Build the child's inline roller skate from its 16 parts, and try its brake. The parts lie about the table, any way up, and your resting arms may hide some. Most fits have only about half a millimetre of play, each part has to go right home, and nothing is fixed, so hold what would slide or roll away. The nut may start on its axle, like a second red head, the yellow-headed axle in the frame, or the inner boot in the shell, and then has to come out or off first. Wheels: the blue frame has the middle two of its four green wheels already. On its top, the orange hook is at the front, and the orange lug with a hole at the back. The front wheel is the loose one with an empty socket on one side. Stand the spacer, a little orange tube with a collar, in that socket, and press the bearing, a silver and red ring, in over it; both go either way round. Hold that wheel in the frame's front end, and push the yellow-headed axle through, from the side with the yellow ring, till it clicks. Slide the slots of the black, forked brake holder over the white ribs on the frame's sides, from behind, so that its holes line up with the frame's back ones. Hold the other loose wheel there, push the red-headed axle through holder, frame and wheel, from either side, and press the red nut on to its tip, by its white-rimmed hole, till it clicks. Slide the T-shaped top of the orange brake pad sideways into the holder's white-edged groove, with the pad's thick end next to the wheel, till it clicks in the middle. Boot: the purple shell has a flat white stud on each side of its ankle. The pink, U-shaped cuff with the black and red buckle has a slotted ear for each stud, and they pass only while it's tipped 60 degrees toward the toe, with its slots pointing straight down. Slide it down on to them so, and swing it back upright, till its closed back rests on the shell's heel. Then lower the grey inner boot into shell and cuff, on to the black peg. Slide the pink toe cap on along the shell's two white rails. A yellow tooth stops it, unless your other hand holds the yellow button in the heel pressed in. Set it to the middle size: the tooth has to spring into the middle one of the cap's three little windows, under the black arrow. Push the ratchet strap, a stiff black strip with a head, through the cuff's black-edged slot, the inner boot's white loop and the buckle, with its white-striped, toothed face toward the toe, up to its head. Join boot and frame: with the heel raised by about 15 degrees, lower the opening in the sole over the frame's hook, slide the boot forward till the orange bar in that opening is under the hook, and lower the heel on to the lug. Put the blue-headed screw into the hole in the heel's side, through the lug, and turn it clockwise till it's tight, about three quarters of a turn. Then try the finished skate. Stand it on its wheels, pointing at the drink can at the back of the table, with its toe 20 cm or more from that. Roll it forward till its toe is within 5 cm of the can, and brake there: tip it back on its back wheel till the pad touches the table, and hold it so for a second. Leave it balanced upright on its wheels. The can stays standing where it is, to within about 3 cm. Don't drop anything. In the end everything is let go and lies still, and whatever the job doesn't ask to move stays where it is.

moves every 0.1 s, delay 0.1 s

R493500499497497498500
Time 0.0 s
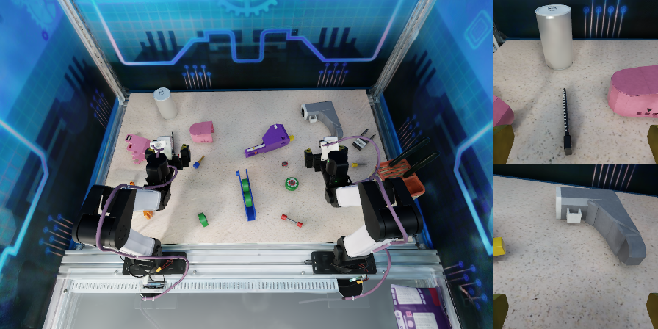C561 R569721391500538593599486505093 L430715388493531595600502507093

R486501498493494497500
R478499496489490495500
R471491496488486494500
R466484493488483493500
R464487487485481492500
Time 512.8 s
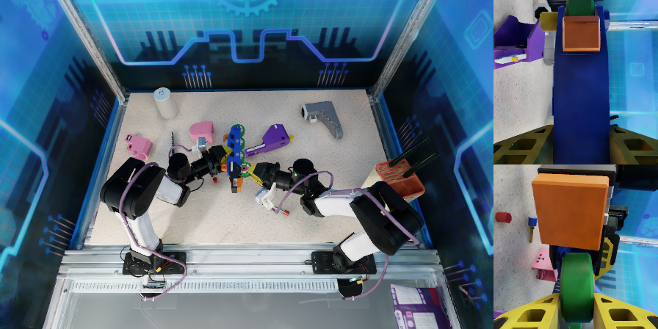C561 R501704357409516537482402500020 L488705376585502552502400500033

R497503496
R496503496 L502499499
R495503495 L501499498
R495502495 L501499498
R495502495499498500490 L502499498
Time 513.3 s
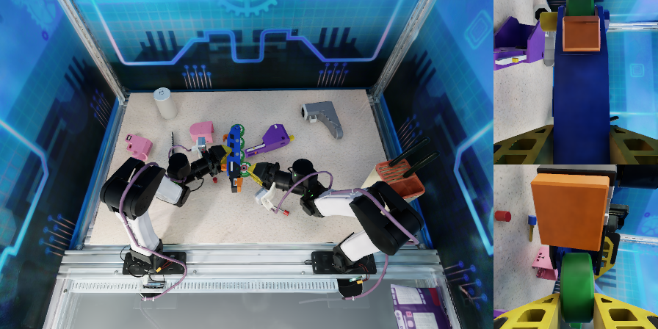C561 R501704357409516539482402500020 L487705376585502552502400500033

R494502495498498501490 L502499498
R494502495499497502490 L502499498
R494502494499497503490 L502499498
R494502493499497503490 L503499497
R495502492499497503490 L504499496
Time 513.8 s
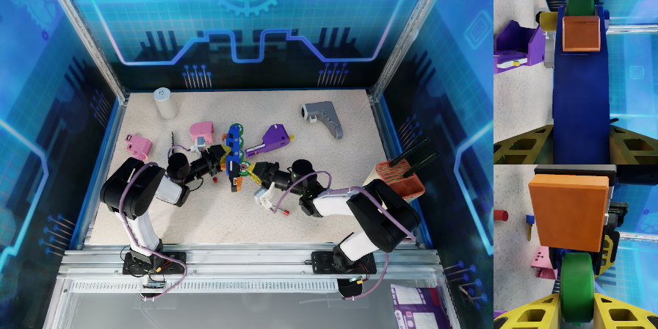C561 R500704358409515540484401500020 L487705376584502554502400500033

R495502491499496502490 L505499495501503500490
R496502491500496501490 L505499495501503500490
R496502490500496500490 L506499494501504500490
R496502490500496500490 L506499494501504500490
R496502490500496500490 L506499494501504500490
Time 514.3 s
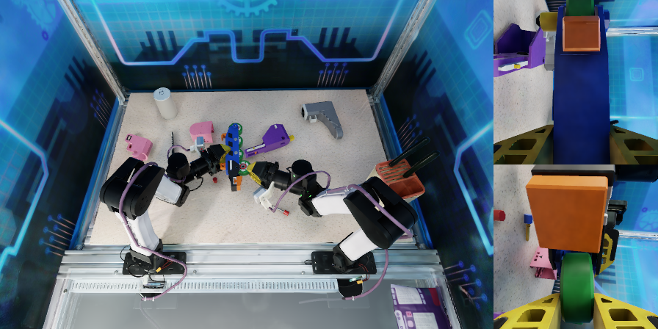C561 R500704359409514540486401501020 L486705377584502555502400500033

R496502490500496500490 L506499494501504500490
R496502490500496500490 L506499494501504500490
R496502490500496500490 L506499494501504500490
R496502490500496500490 L506499494501504500490
R496502490500496500490 L506499494501504500490
R496502490500496500490 L506499494501504500490
R496502490500496500490 L506499494501504500490
R497503488501496500490 L506499494501504500490
R498504487501496499490 L506499494501504500490
R499505487501496499490 L506499494501504500490
R500506487501495498490 L506499494501504500490
R501507488501495498490 L506499494501504500490
R502507488501495497490 L505499495501503500490
R503507488501495497490 L505499495501503500490
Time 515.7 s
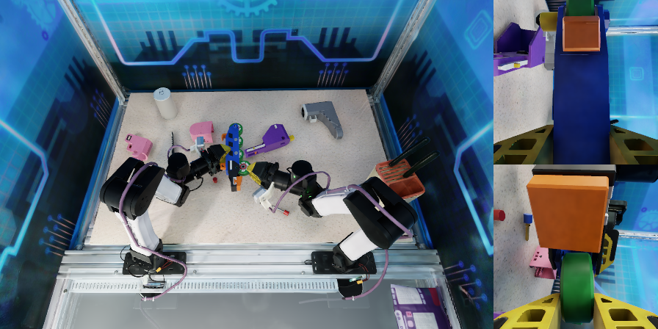C561 R500704358409513540486401500020 L486705377584502554502400500033

R503507488500495497490 L505499495501503500490
R504508488500496497490 L505499495501503500490
R505506490500496497490 L502500497
R506506492500498498490 L497500502
R506506492500498498490 L497500502
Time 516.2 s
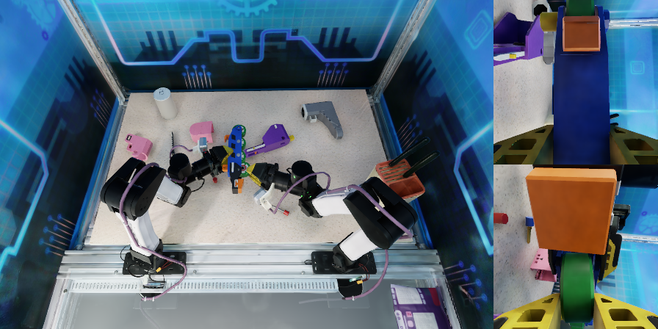C561 R500705357409514539485401500020 L489705375586502551502400500033

R506506492500498498490 L497500502
R506506492500498497490 L497500502
R506506493500498497490 L497500502
R506506494 L497500504
R505507497 L495501506499497500490
R503507497 L495502507498496500490
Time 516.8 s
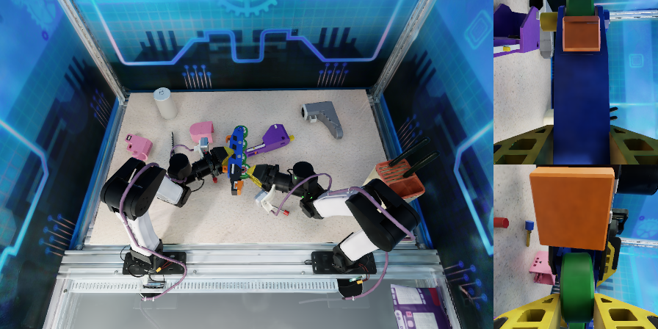C561 R500704355408513536485401498020 L490704373588501547502400498033

R502507499 L495503507498496500490
R502507499 L495503507498496500490
R502507499 L495502507498495500490
R502507499 L495502507498496500490
R502507500 L495503507498496500490
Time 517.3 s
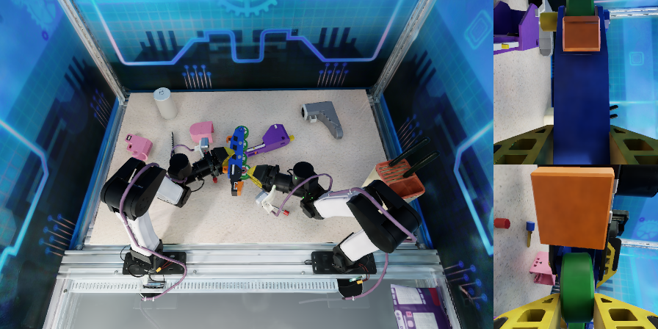C561 R500704355408514536484401498020 L490704373588501547502400497033

R502507500 L495502507498496500490
R502507500 L496502507498496500490
R502506499 L496502507498496500490
R502507499 L495502507498496500490
R502507500 L495502507498496500490
R501504500499500501490 L496502506498496500490
R500502500499500502490 L496502506498496500490
R500503500499499504490 L496502506498496500490
R499503500499499505490 L495502507498496500490
R498503500499499506490 L495502507498496500490
R498502499498499506490 L495502506498496500490
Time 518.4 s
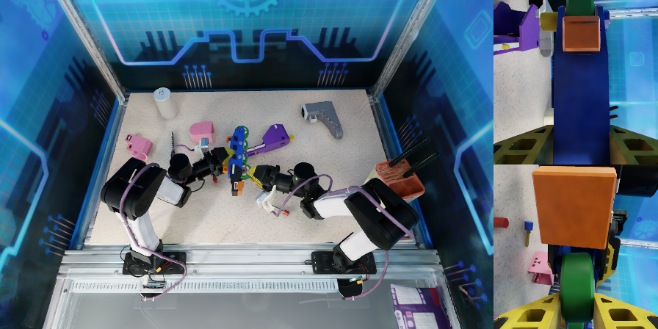C561 R500705355408512536486401497020 L490704373588501547502400498033

R498502499498498506490 L496501505499497500490
R497501498498498507490 L496500505
R497501498498498507490 L497500504
R497500497498497507490 L497499503
R496500496498497507490 L498498502
